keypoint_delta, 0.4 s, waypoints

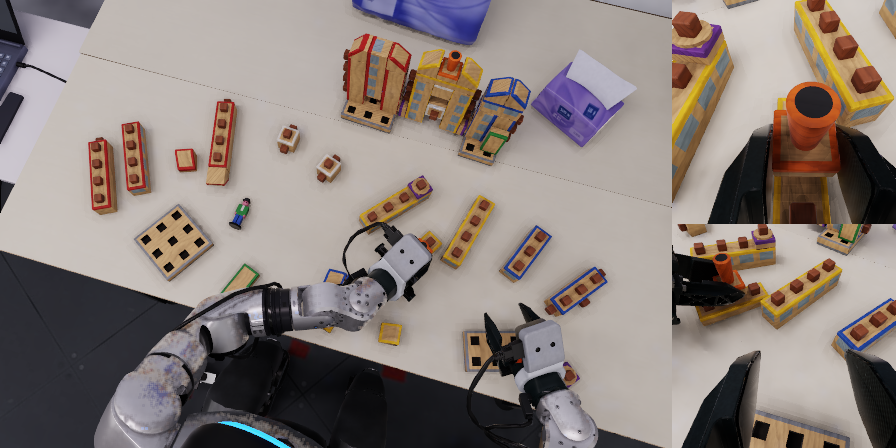R 244 746 87, -20 49 85, 97 -5 26, 49. L 136 816 200, 64 49 59, 68 0 -74, 31. Camera 857, 0 96 29, 100 0 0

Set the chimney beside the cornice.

R501498500494503497502502501 L498509499478501522520501477
